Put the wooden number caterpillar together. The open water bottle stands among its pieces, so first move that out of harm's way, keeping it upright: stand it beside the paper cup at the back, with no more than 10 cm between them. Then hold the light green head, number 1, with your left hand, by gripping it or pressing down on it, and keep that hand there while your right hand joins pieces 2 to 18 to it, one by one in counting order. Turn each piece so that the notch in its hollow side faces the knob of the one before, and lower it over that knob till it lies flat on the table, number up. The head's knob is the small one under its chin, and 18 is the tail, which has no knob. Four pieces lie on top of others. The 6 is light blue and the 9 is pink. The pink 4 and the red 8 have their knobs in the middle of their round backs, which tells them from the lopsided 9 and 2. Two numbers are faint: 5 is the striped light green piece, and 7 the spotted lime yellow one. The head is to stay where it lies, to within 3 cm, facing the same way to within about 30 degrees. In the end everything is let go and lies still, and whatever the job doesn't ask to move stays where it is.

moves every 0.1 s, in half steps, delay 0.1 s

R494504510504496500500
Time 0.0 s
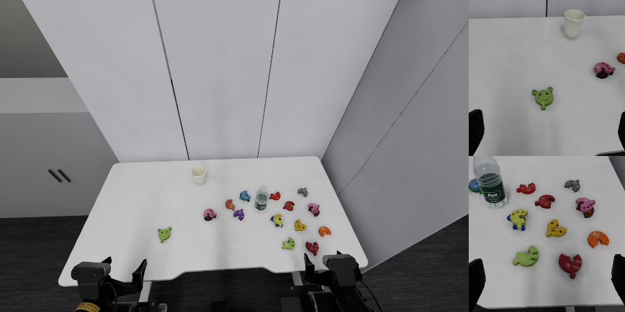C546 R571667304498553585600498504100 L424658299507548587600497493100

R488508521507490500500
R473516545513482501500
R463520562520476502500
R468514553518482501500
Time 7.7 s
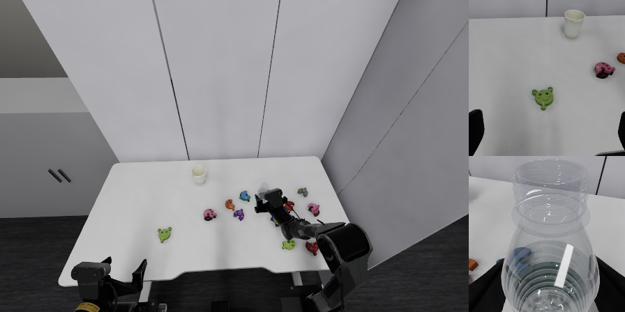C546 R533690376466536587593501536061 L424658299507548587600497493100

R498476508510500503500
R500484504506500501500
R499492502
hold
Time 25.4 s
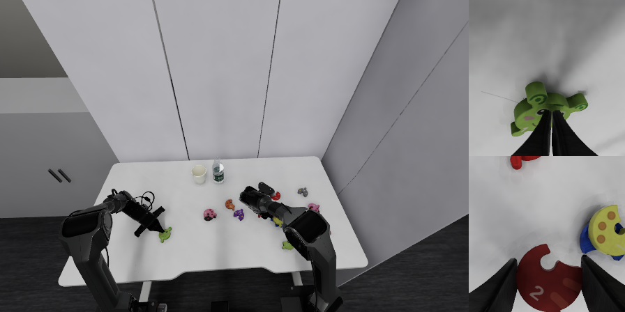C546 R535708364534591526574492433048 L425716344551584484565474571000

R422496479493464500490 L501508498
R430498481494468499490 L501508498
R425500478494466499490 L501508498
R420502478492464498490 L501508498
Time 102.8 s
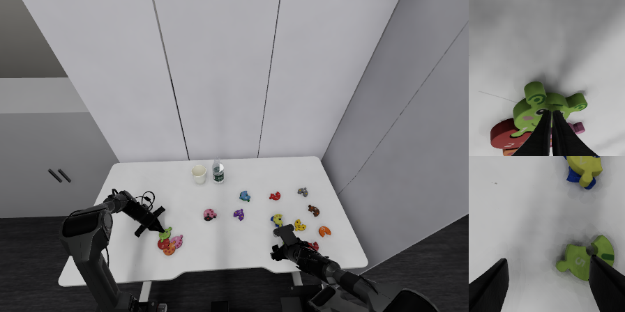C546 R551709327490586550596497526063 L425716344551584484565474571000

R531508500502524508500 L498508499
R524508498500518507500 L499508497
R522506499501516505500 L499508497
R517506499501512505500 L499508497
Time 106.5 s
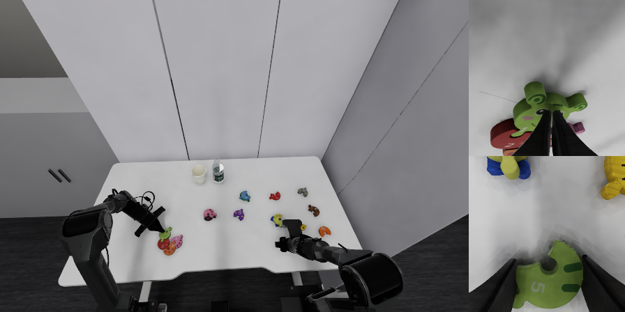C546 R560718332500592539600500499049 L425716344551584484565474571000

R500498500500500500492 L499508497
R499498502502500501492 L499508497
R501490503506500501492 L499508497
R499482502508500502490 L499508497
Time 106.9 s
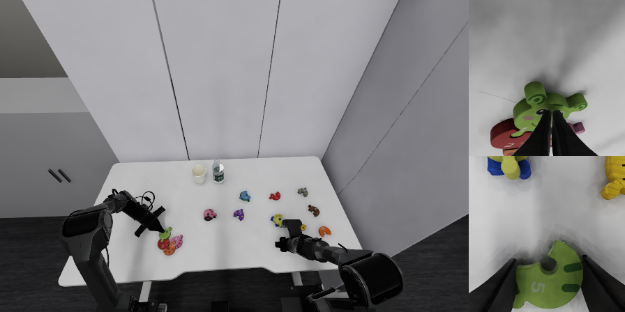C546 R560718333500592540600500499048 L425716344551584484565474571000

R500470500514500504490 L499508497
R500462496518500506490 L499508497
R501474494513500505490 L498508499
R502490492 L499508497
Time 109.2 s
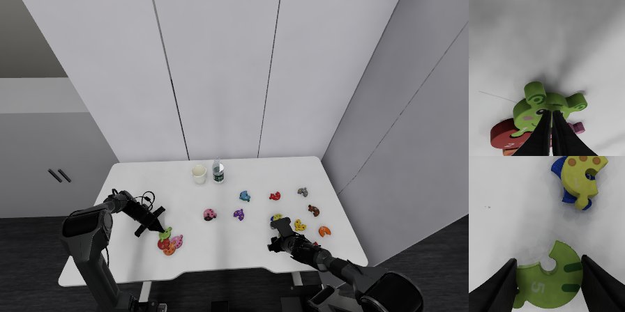C546 R548708333492587549596493529048 L425716344551584484565474571000

R421498507492456479490 L499508497
R416500504490456478490 L499508497
R414500504491456476490 L499508497
R412500503490458478490 L499510497
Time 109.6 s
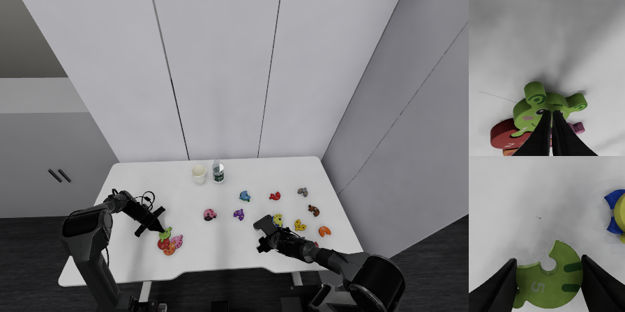C546 R535708334490590543584485551048 L425716344551584484565474571000

R409500504492458479490 L498508499
R433502502493470484490 L499508497
R433502499492470486490 L499508497
R426502500492468486490 L498508499
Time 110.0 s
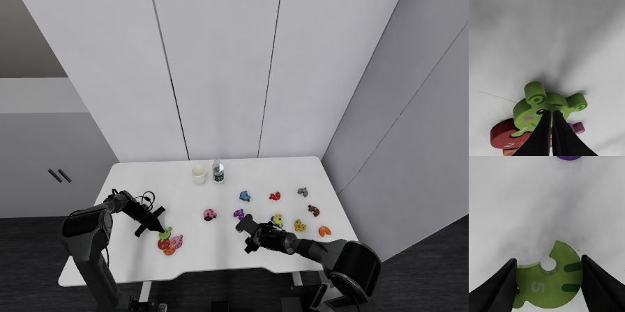C546 R523708335491592538571480567048 L425716344551584484565474571000

R428500499491470488490 L499508497
R423500500491470488490 L499508497
R418500500490468489490 L498508499
R421500499492470490490 L499508497
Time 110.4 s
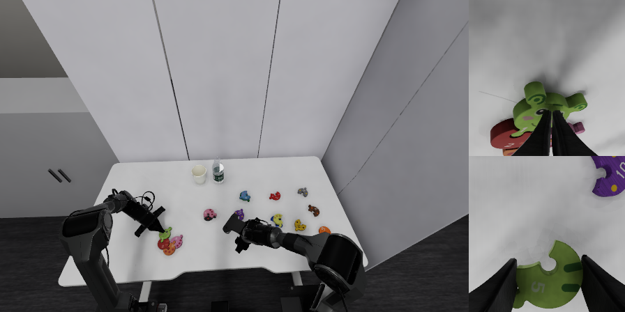C546 R511708336492594532557479579048 L425716344551584484565474571000

R418500497491468492490 L499508497
R413502497489468491490 L499510497
R418502497490468494490 L498508499
R414500495489468496490 L499508497
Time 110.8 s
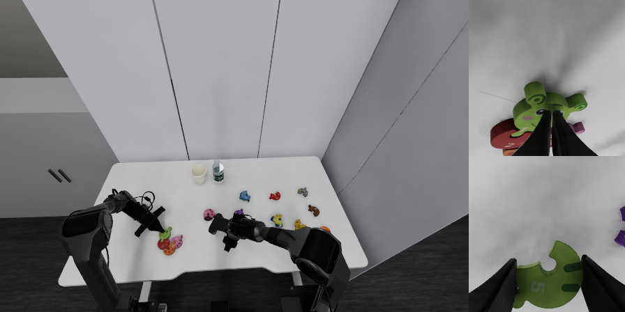C546 R498707336491596526542481588048 L425716344551584484565474571000

R411500496488466497490 L499508497
R416500496489468498490 L499508497
R414500495488466500490 L499508497
R410500495488464500490 L499508497
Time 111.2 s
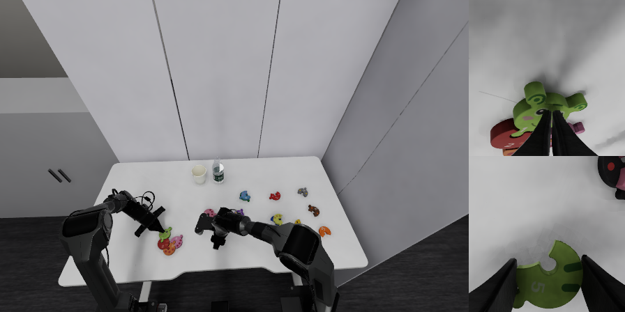C546 R485707337488598518527486595048 L425716344551584484565474571000

R420500494490466501490 L498508499
R417500490491466504490 L498508499
R415500491490464506490 L499508497
R425500493491468507490 L499508497
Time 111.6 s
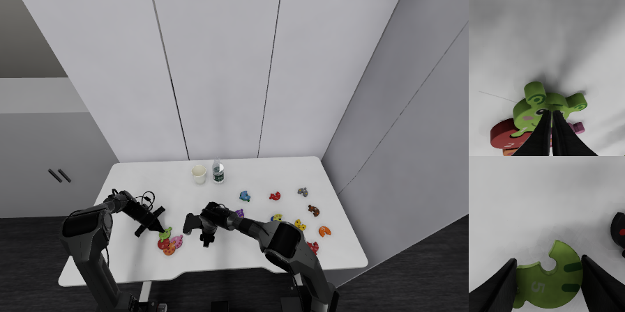C546 R473707338484598511510491599048 L425716344551584484565474571000

R423498492492464509490 L499508497
R416498492491462511490 L499510497
R431498491495468509490 L498508499
R433498491496468511490 L499508497
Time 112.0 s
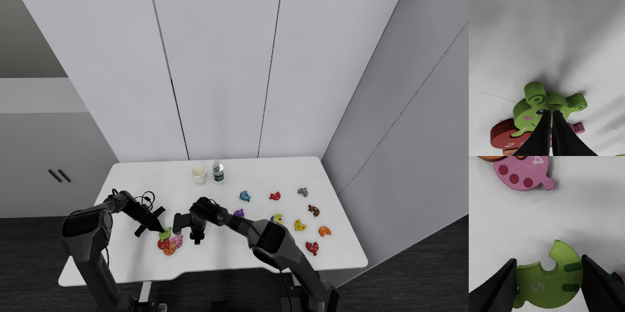C546 R460707339477597503492495600048 L425716344551584484565474571000

R434500489496468511490 L499508497
R436498490496470511490 L499508497
R444498488498474511490 L499510497
R453498488498476511490 L498508499
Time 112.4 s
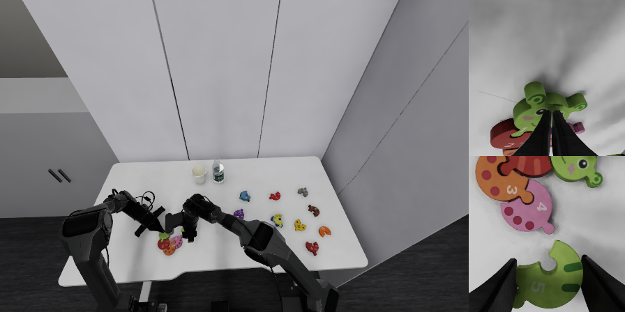C546 R451707339471596498477495597048 L425716344551584484565474571000

R460498490499480509490 L499508497
R472504488499486506490 L499508497
R484510488498492503490 L499508497
R492514490 L499508497
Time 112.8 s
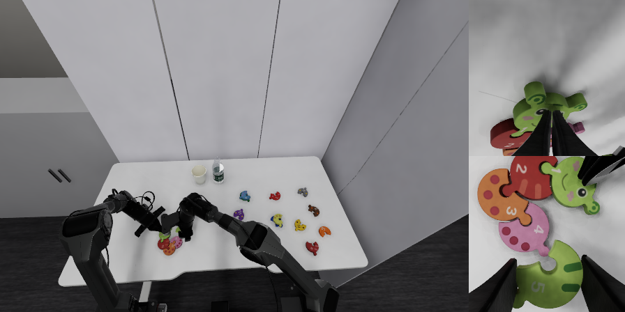C546 R446708339468595495470495595048 L425716344551584484565474571000

R493516496 L499508497
R493514496 L498508499
R493514496 L499508497
R495516497 L499508497
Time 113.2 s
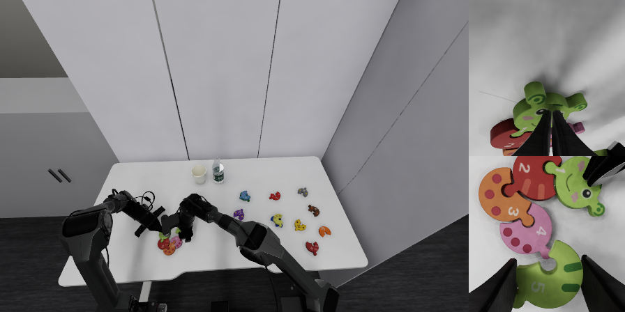C546 R446709339468595494468495595048 L425716344551584484565474571000

R494516499 L499508497
R496514500 L499508497
R496512500 L499510497
R496508500 L499508497
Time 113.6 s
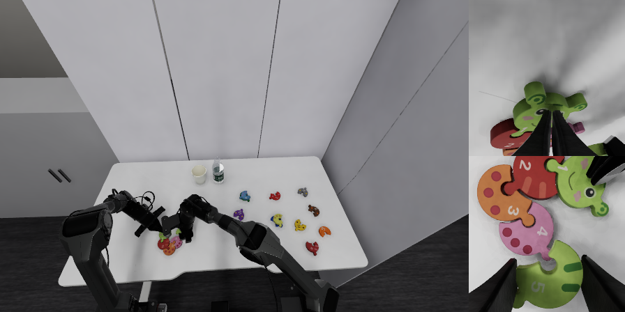C546 R446711339468595494468495594048 L425716344551584484565474571000

R494506499 L499508497
R496506500 L499508497
R494506499 L499508497
R496504500 L499508497
R497502501 L499508497
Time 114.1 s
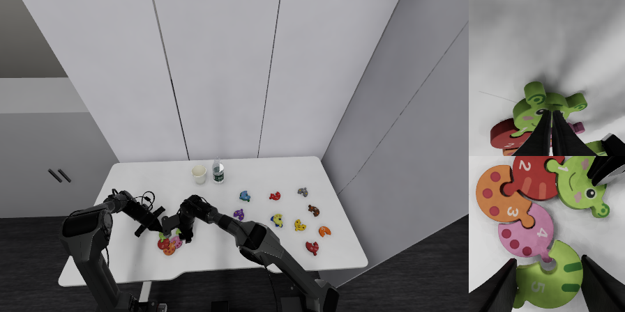C546 R446711339468594494468495594048 L425716344551584484565474571000

L499508497
L499508497
R497496501 L498508499
R497496501 L498508499
R497496501 L499508497
L499508497
L499508497
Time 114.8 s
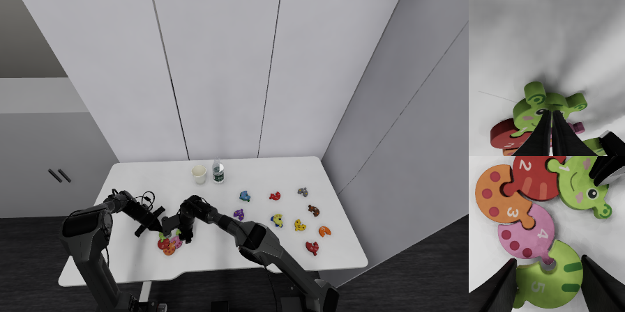C546 R446712339467594494467495594048 L425716344551584484565474571000

L499508497
L499508497
L499508497
R503502499 L499508497
R504502500 L499508497
R503506499 L499508497
R504510500 L499508497
R504512500 L498508499
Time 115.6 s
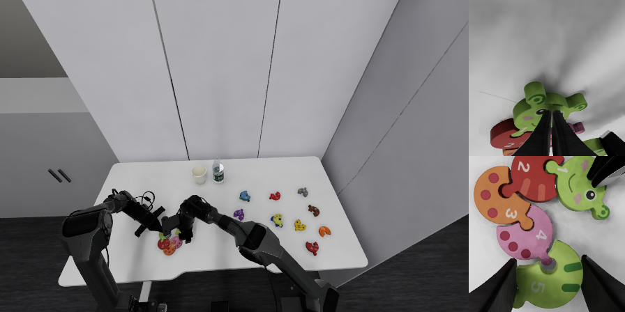C546 R446712339467594494467495594048 L425716344551584484565474571000

R504514500 L499508497
R504510500 L499508497
R504508500 L499508497
R505508499 L499508497
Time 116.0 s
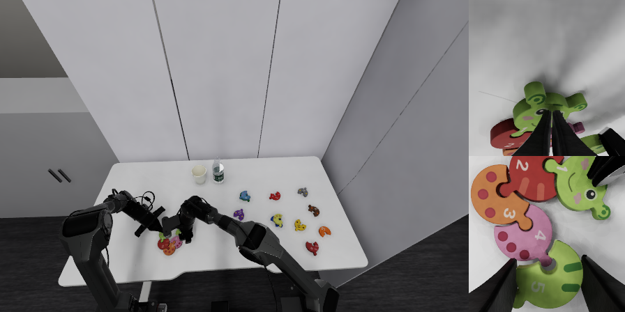C546 R446712339467594494467494594048 L425716344551584484565474571000

R505508499 L499508497
R504508498 L498508499
R503504499 L498508499
L499508497
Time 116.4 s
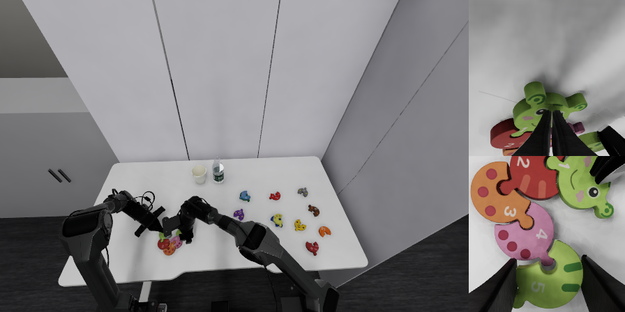C546 R446713339467594494467495594048 L425716344551584484565474571000

L499508497
R503502499 L499508497
R502502501 L499508497
R500504500 L499510497
R499502502 L498508499
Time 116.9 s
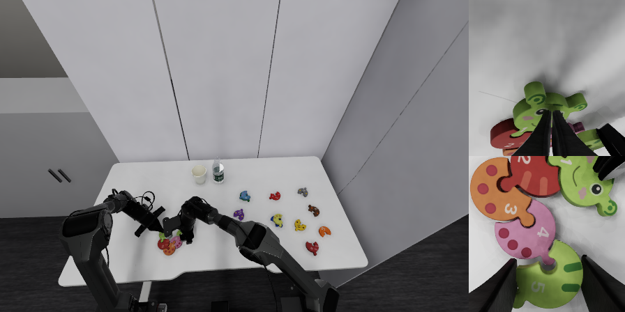C546 R446714339468594493467495594048 L425716344551584484565474571000

R500506500 L499508497
R500510500 L499508497
R500510500 L499508497
R500506500 L499510497
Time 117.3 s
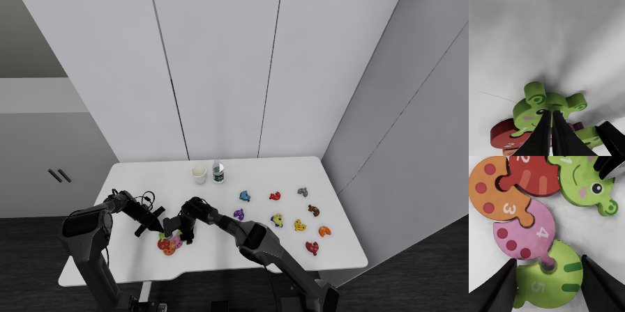C546 R446715339467594494467495594048 L425716344551584484565474571000

R500508500 L498508499
R501508498 L499508497
R500508500 L499508497
R500508500 L499510497
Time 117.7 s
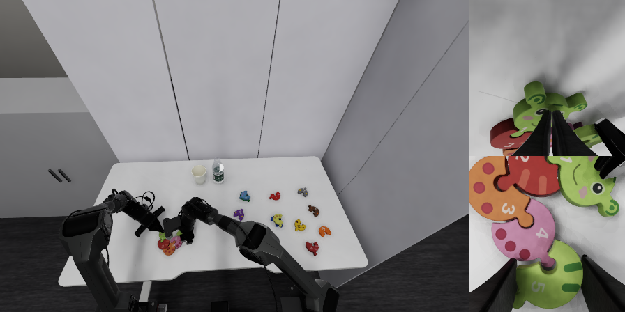C546 R446715339467594494467495594048 L425716344551584484565474571000

R500508500 L499508497
R500508500 L498508499
R500506500 L499508497
R501506498 L499508497
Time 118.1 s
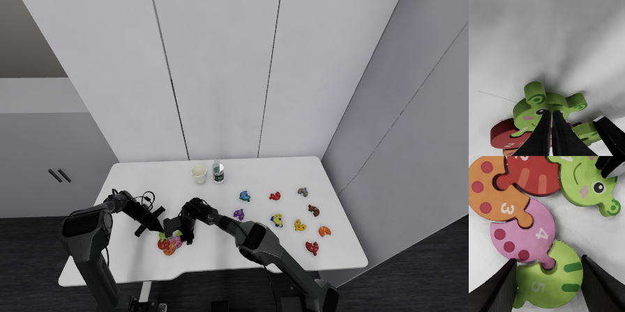C546 R446716339467594494467495594048 L425716344551584484565474571000

R501506498 L498508499
R503506499 L499508497
R503506499 L499508497
R501506498 L498510499
R500500500 L498508499
L499508497
L499508497
L499508497
L498508499
R501500498 L499508497
R503500499 L499508497
R504502498 L499508497
R504504498 L498508499
R504504498 L499508497
R504504498 L499508497
R504506498 L499508497
R503506499 L498508499
R503504499 L499510497
R501504498 L499508497
R501504498 L499508497
R501504498 L499508497
R501504498 L498508499
R501504498 L499508497
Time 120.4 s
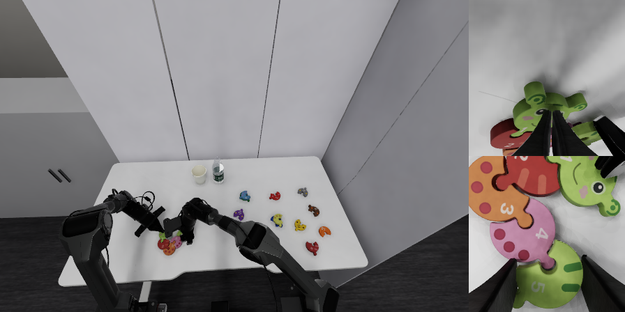C546 R446716339466594494468495594048 L425716344551584484565474571000

L499508497
L499508497
L499508497
L499508497
L498508499
L498508499
L499508497
L499508497
R501502498 L498508499
R504502498 L498508499
R504502498 L499508497
R504502498 L499508497
R502504497 L499508497
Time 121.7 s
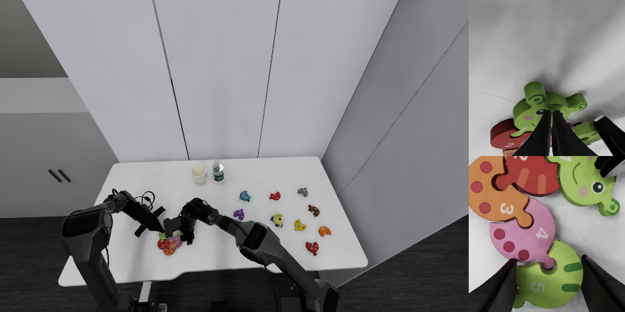C546 R446716339466594494468494595048 L425716344551584484565474571000

R502504497 L499508497
R502504497 L498510499
R504504498 L499508497
R503504499 L499508497
R501504498 L498508499
R501504498 L499508497
R501504498 L499508497
L499508497
L499508497
L498508499
L499508497
L499508497
R500494500 L499508497
R500488500 L499508497
R493464491 L499510497
R488438486 L499510497
R490444489 L499508497
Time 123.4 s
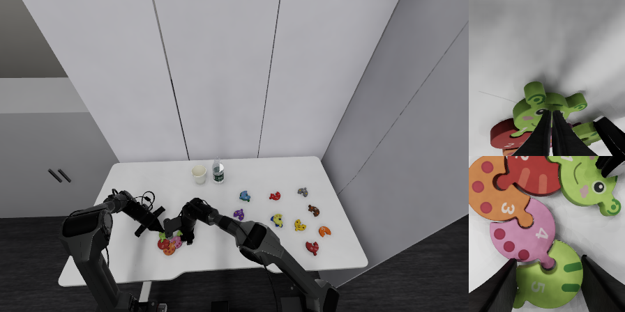C546 R447716338467594493467495594048 L425716344551584484565474571000

R487450495 L499508497
R485460505505502508490 L499508497
R486464512506504510490 L498510499
R487466513506504510490 L499508497
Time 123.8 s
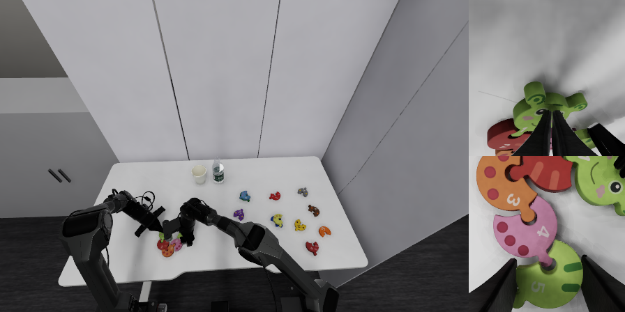C546 R448715336471595491466499594048 L425716344551584484565474571000

R488464516506504510490 L499508497
R487466513506502510490 L499508497
R487466513506504510490 L499508497
R488466516506504510490 L499508497
R486466515506504510490 L499508497
R487466513506504510490 L499508497
R487466513506504510490 L499508497
R489466514506504510490 L499508497
R490468513505502508490 L499508497
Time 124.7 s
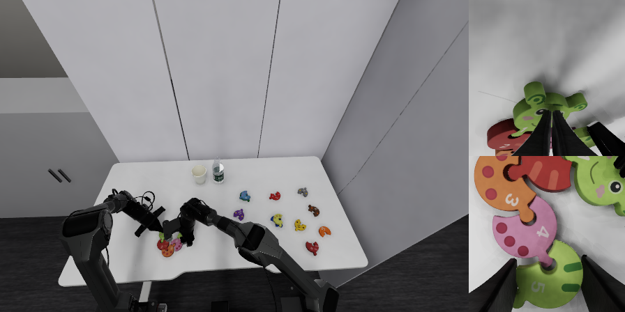C546 R447716336471595491466498594048 L425716344551584484565474571000

R491470511505502508490 L499508497
R493476508503502507490 L499508497
R494482506 L499508497
R496492502 L499508497
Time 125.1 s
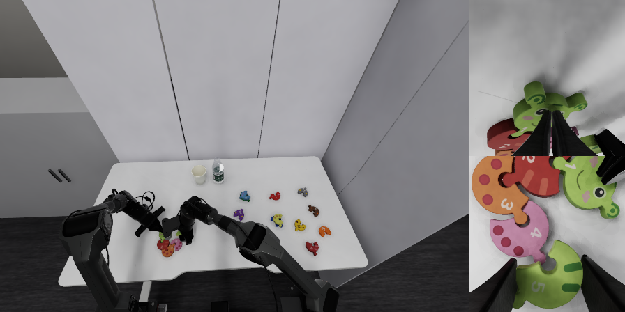C546 R446712338468594494467495594048 L425716344551584484565474571000

L499508497
L499508497
L499508497
R499502490500506500490 L499508497
R500502481500512500490 L499508497
R500502481498510499490 L499508497
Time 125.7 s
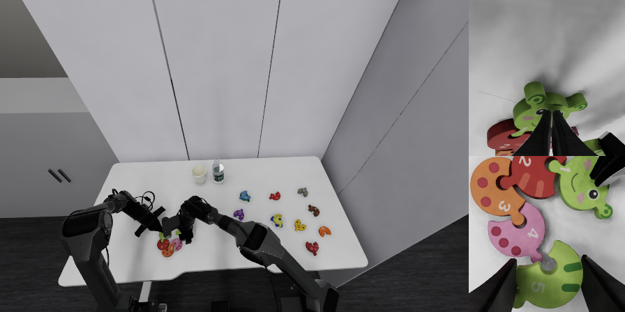C546 R446712338467594494469495595048 L425716344551584484565474571000

R501502479499510497490 L499508497
R500504477501508498490 L499508497
R500504481501506498490 L499508497
R498504487 L499508497
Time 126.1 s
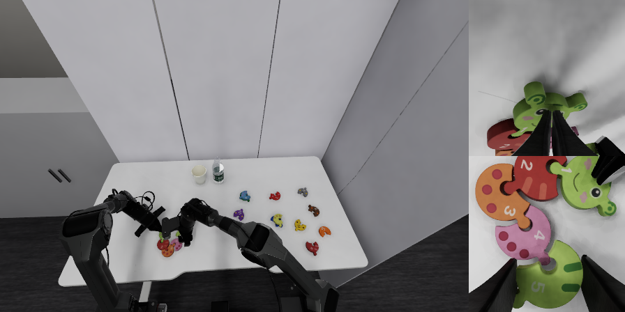C546 R446711336466594496475495597048 L425716344551584484565474571000

R501504491 L499508497
R503506495 L499508497
R505508499 L499508497
R504510500 L499508497
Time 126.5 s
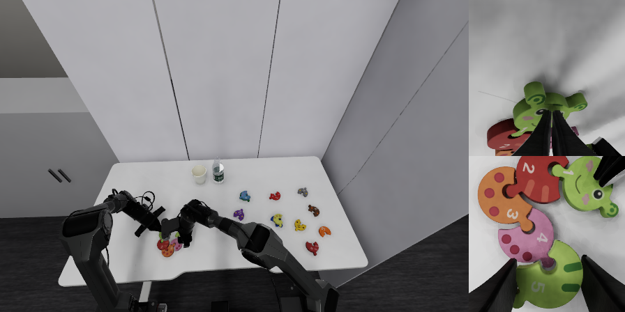C546 R446711336466594496476495597048 L425716344551584484565474571000

R504512500 L499508497
R506514501 L499508497
R508516502 L499508497
R508514502 L499508497
